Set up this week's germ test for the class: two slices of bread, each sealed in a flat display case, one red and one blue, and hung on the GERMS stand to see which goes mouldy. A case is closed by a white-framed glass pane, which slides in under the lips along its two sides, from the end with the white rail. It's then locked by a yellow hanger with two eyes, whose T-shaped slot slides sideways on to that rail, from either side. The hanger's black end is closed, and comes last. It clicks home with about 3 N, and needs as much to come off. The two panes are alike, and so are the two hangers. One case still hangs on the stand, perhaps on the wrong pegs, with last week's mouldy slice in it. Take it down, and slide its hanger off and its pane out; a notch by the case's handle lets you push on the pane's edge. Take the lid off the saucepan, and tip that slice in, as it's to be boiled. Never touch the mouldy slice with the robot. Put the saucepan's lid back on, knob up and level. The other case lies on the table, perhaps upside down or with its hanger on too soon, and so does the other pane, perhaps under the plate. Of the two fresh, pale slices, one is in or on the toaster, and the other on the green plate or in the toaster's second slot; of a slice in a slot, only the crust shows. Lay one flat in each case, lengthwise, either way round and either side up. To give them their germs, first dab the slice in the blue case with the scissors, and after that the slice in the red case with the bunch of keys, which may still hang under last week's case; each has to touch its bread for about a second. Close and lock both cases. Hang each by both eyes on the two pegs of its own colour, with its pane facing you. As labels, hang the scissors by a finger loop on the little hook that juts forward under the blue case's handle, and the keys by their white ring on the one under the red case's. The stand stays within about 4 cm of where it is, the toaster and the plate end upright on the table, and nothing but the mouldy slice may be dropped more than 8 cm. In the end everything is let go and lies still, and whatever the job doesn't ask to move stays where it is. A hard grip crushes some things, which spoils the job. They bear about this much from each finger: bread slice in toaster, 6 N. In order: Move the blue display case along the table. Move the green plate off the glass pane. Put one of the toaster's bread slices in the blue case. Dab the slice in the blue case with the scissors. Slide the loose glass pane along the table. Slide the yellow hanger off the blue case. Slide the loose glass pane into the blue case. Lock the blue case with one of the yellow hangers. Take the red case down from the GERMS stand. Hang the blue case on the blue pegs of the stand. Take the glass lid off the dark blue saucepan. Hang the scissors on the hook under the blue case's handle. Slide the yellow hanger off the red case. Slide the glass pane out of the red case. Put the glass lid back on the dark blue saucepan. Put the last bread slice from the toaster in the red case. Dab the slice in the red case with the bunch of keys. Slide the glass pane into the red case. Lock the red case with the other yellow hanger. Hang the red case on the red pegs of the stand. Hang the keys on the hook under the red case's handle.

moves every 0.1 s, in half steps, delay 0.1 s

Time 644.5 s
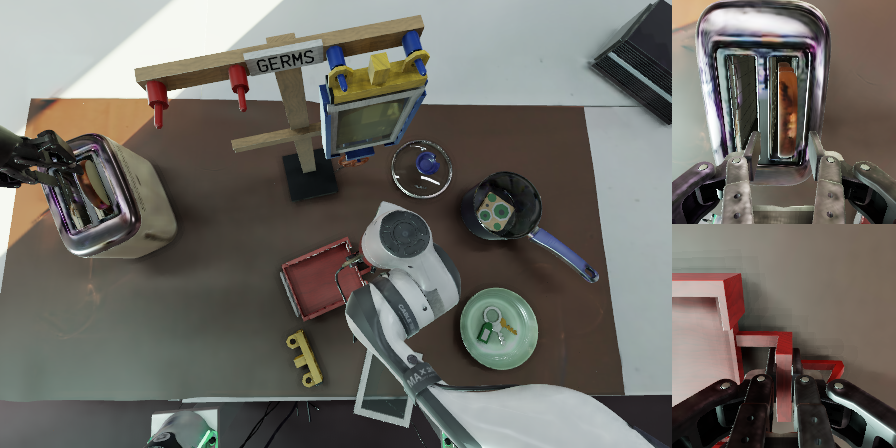C582 R527685257497600495592505539012e583565169 L380630292499600499589501546046e399564174

R489518507
R489514507
R489510505
R489508505
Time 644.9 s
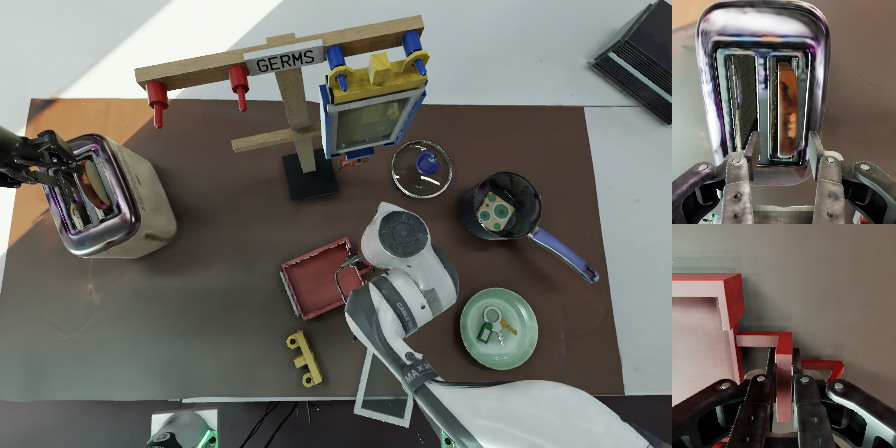C582 R527687257497600495592505538012e583565169 L380630292499600499589501546046e399564174

R489508505
R492508503
R494506501
R498504502
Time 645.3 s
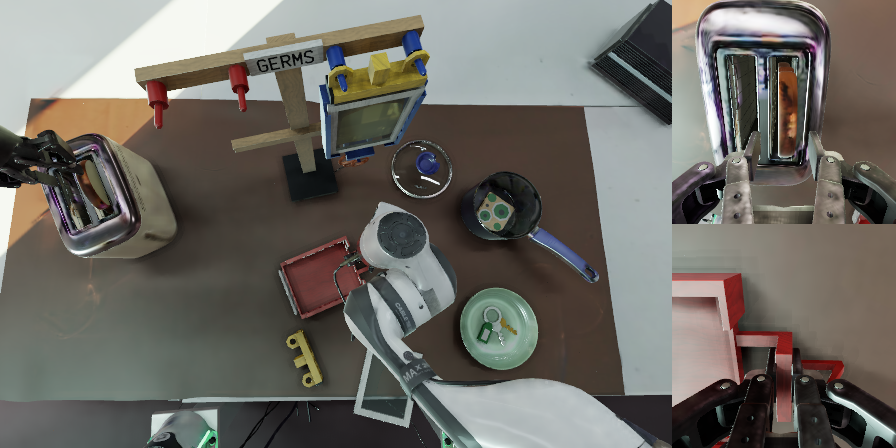C582 R526688258496600496592505538012e582565170 L380630292499600499589501546046e399564174

hold
hold
R500500502500500500515
R500500500500500500515
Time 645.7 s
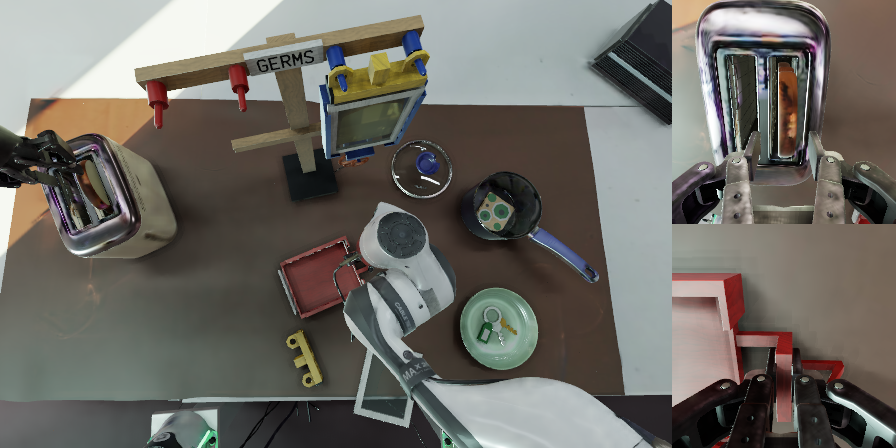C582 R526688258496600496593505538012e582566170 L380630292499600499589501546046e399564174

R500500500500500500515
R500500500500500500505
hold
hold
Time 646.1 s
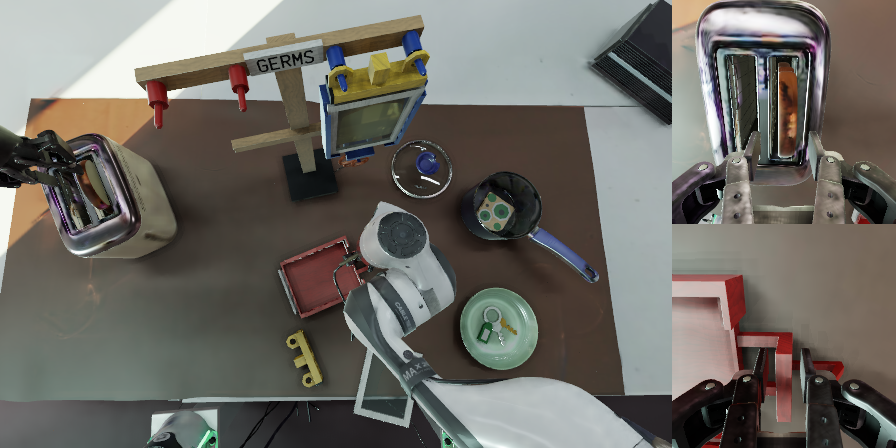C582 R525687258496600497593505538027e583565170 L380630292499600499589501546046e399564174

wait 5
R500472498
R500444498
R521408508498508500500
R543380515498516498500
R568390523498526498500
R586414527498532498500
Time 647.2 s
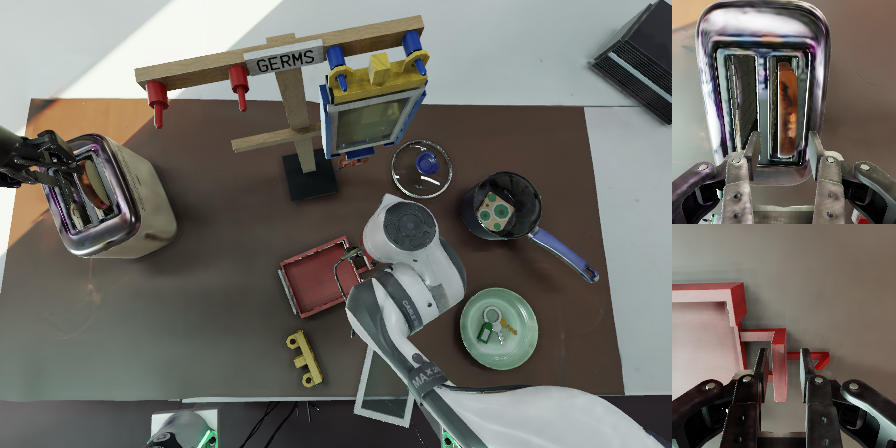C582 R527678261496600497594505533027e584564168 L380630292499600499589501546046e399564174

R591444528498534498500
R591462528496534498500
R587468530496534498500
R581466531496534500500
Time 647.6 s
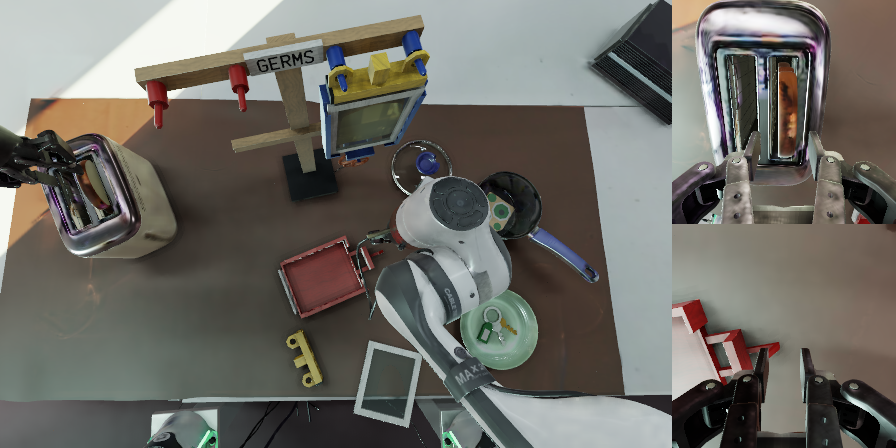C582 R541670268496600499599504517027e589562166 L380630292499600499589501546046e399564174

R578466537498536500500
R574466542498538500500
R564470539496536500500
R557476548496538500500
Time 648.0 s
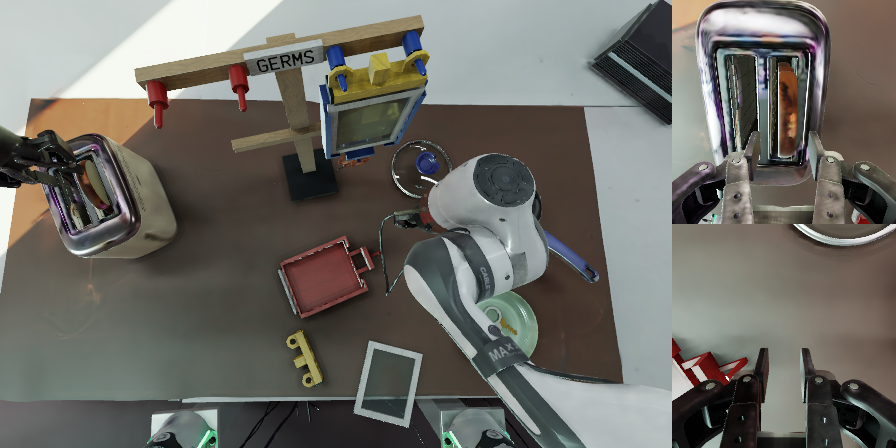C582 R553666275497600500600503498027e591562167 L380630292499600499589501546046e399564174

R552484560496540500500
R538492556496534500500
R533500568496534500500
R528504577496538500500
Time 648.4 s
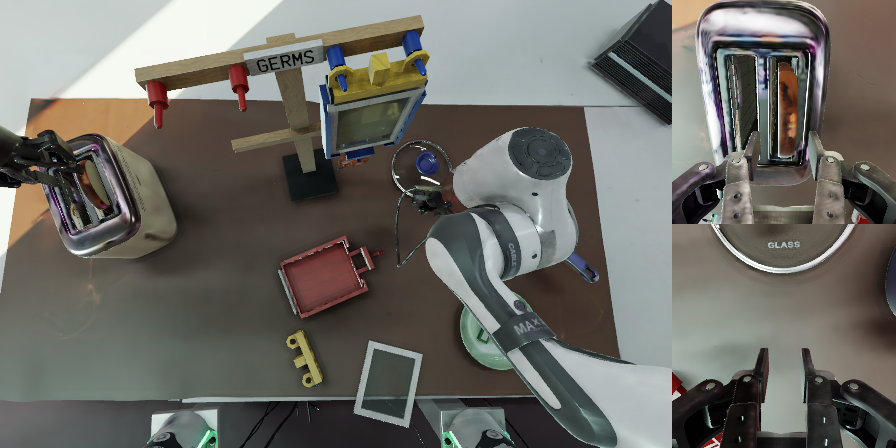C582 R562663283497600501598503479027e592564171 L380630292499600499589501546046e399564174

R520502571496532500500
R513506580494534497500
R509508585494536497500
R503508581496534498500
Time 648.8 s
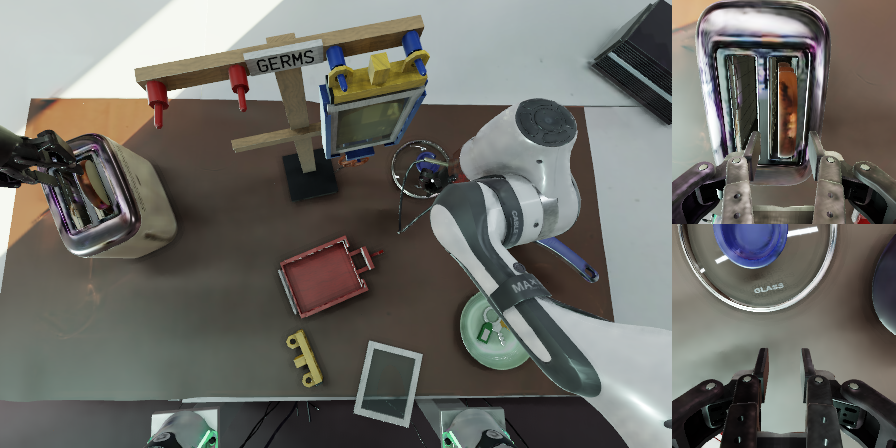C582 R566664293498600501592502461027e590569178 L380630292499600499589501546046e399564174

R503510585496532500500
R501510579498530500500
R502506573498526500500
R501504563498522498500
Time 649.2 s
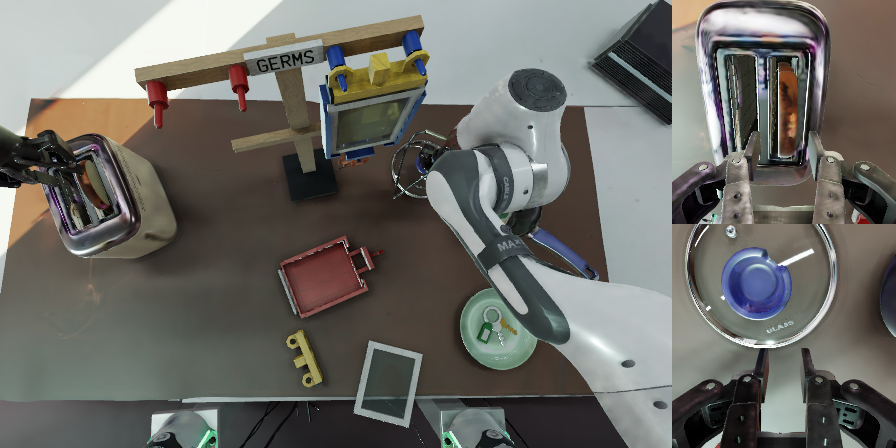C582 R566667304499600501584502446027e588577188 L380630292499600499589501546046e399564174

R499500544496516498500
R498498536496514500500
R499496532498512500500
R501496528498510500500
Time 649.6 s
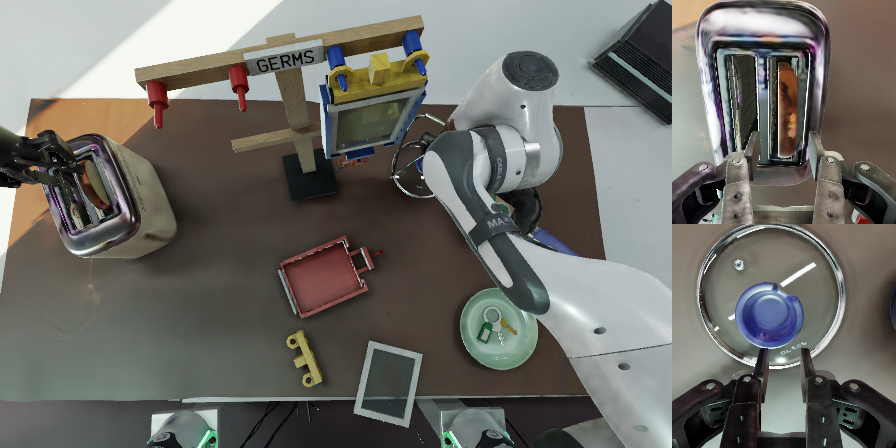C582 R567668311499600500579501439027e587584194 L380630292499600499589501546046e399564174

R501496526498510500500
R499496524498510500500
R500496522498510498500
R500496522498508498500
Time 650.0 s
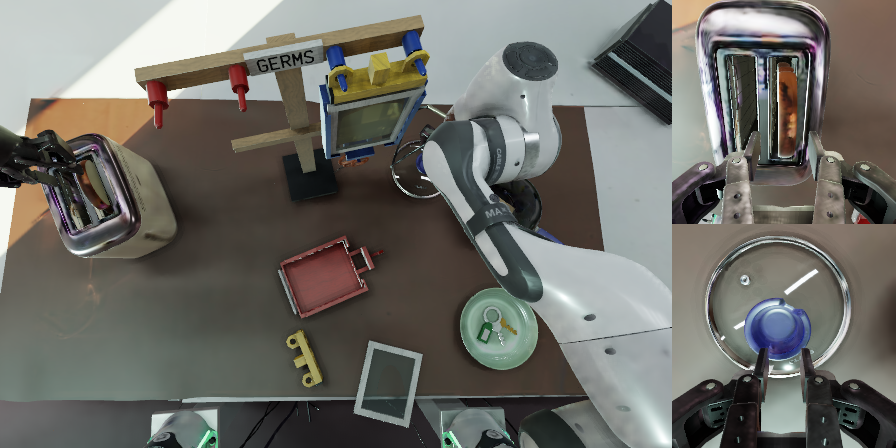C582 R567668314499600501576501435027e587588197 L380630292499600499589501546046e399564174

R498496516498506498500
R497496512
R497494506
R498494502
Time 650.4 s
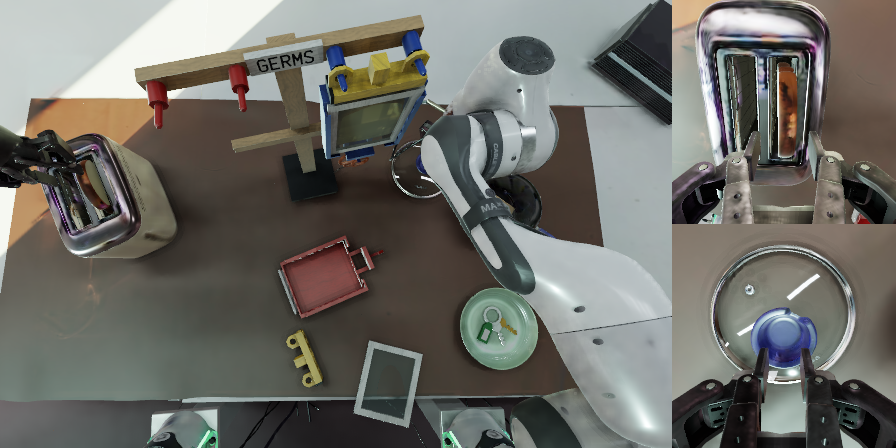C582 R567669316500600501574501433027e587591199 L380630292499600499589501546046e399564174

R500492500
R500492500
R500494500
R498496500
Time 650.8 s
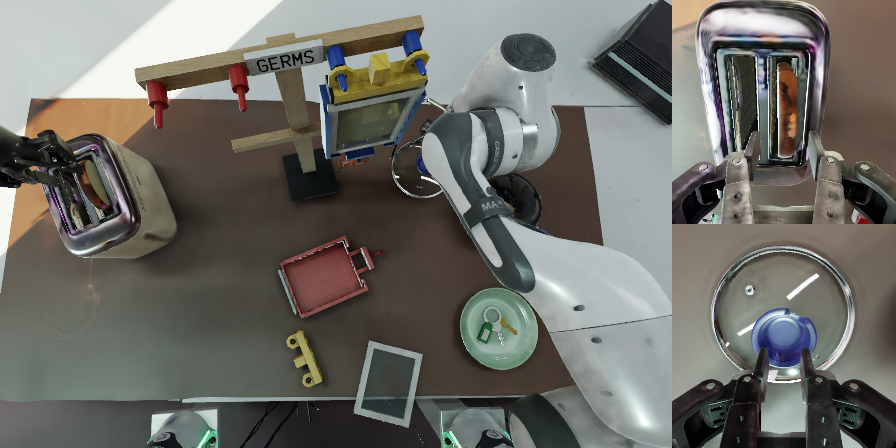C582 R567668317500600500573500432027e587592199 L380630292499600499589501546046e399564174

hold
R496502500
hold
hold
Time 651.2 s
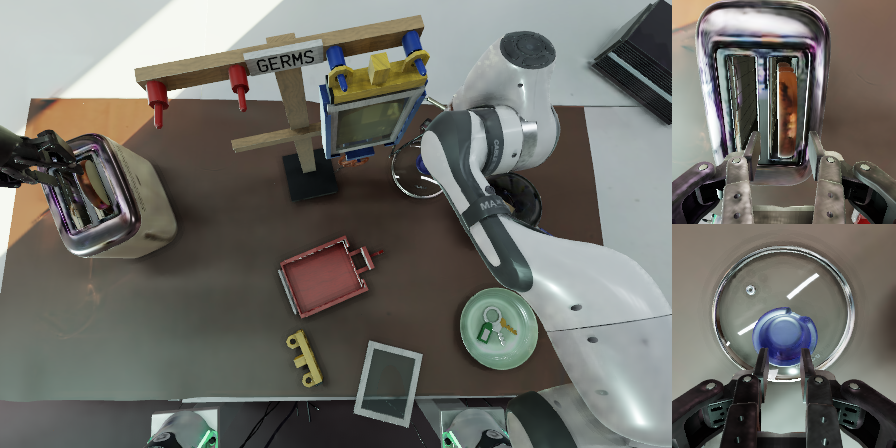C582 R567668317500600500574500432027e586592199 L380630292499600499589501546046e399564174

hold
hold
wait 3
R500506500500500502540
R502514500500500502540
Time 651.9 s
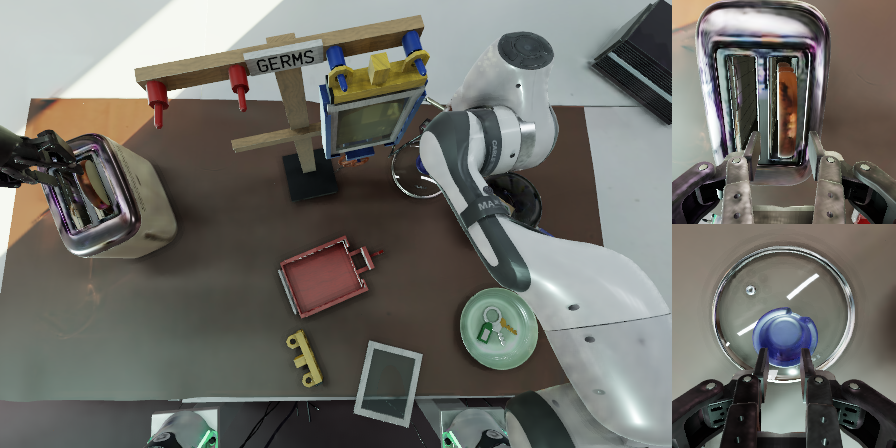C582 R567668317500600500574500432028e586593199 L380630292499600499589501546046e399564174

R502522500500500500540
R504530500500500500540
R504536502500498500530
R504540504502498500517
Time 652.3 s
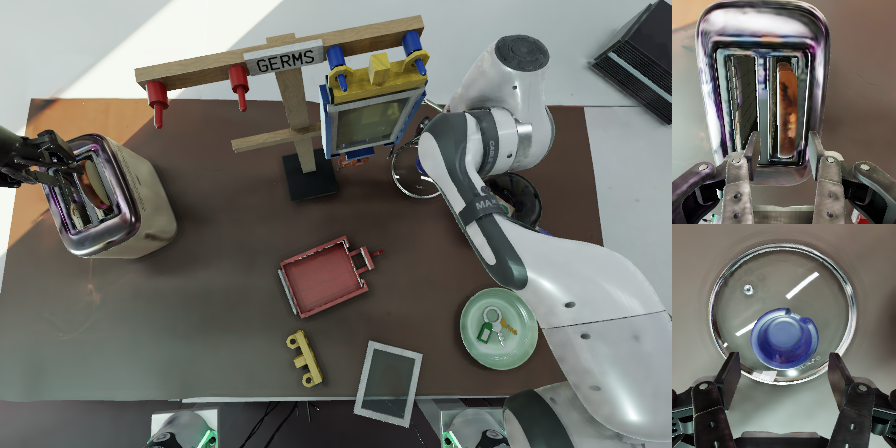C582 R567670316500600499573499432075e586593200 L380630292499600499589501546046e399564174

R504542504
R504540504
R502536502
R502526502
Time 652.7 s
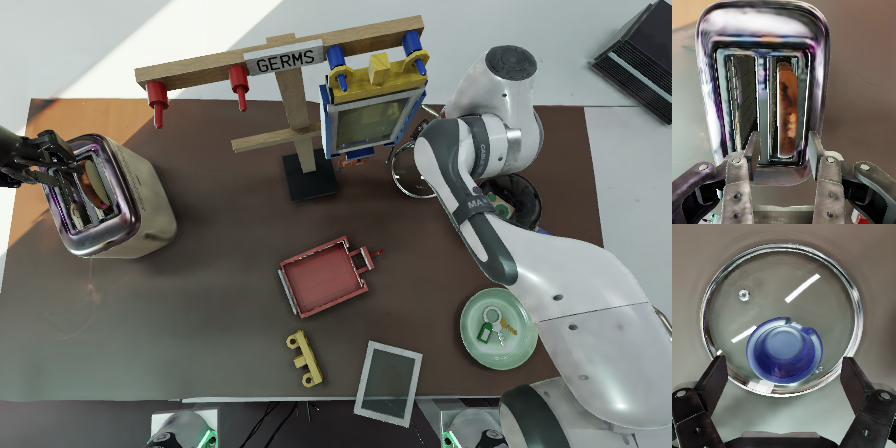C582 R567676317501600498573498432086e586595201 L380630292499600499589501546046e399564174

R500522502
R500520502
R500522500
R498524500
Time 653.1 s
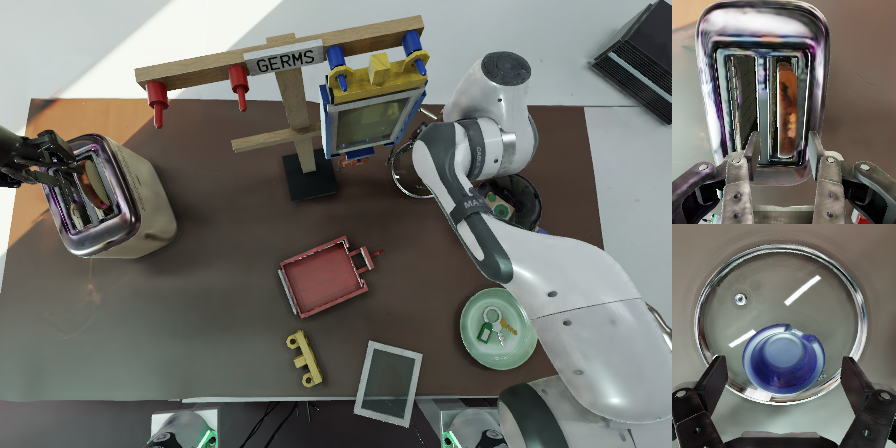C582 R567678317501600498573498432086e586595201 L380630292499600499589501546046e399564174

R498524500
R498518500
R496514502
R496508502
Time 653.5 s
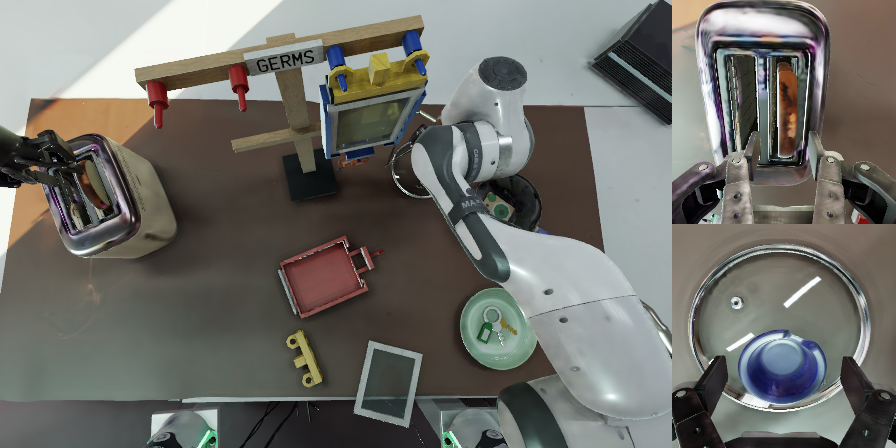C582 R568681317501600498573498432086e586596201 L380630292499600499589501546046e399564174

R496506502
R496506502
R496506502
R496506500
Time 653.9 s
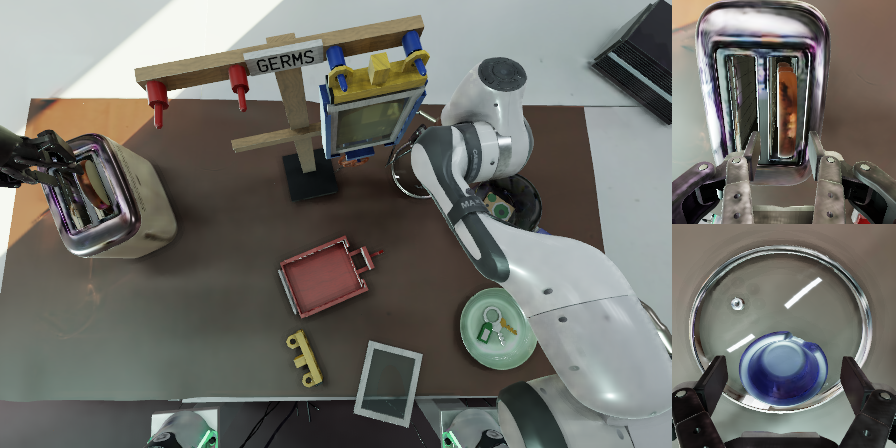C582 R568681317501600499573499432086e586596201 L380630292499600499589501546046e399564174

R496504496
R498500496
R499496494
R501492494
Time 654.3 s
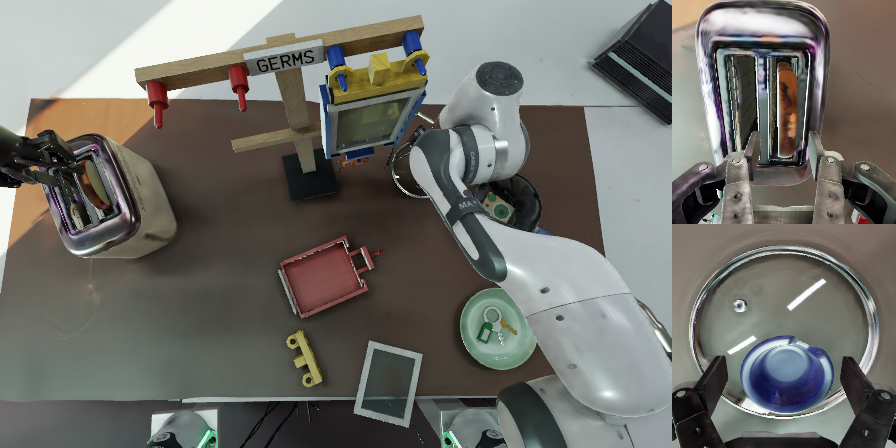C582 R567683317501600500574500433086e586596201 L380630292499600499589501546046e399564174

R501492494
R500492496
R500494496
hold
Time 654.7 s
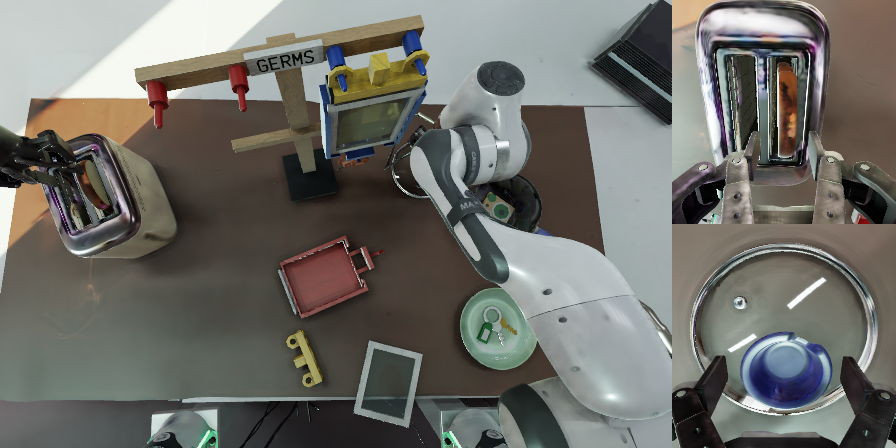C582 R567682317500600500574500433086e586595201 L380630292499600499589501546046e399564174

hold
hold
hold
hold
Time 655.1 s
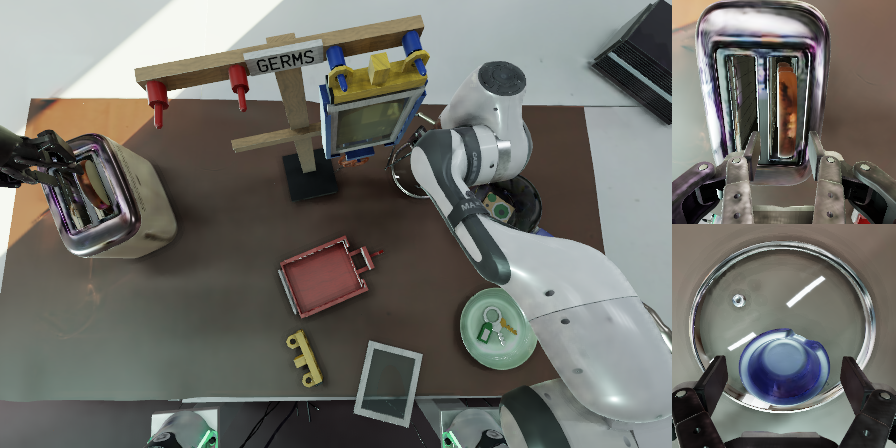C582 R567681317500600500574500433086e586594200 L380630292499600499589501546046e399564174

R502502502500502500460
R502502502500502500460
R502502502500502500460
R502502502500502500460
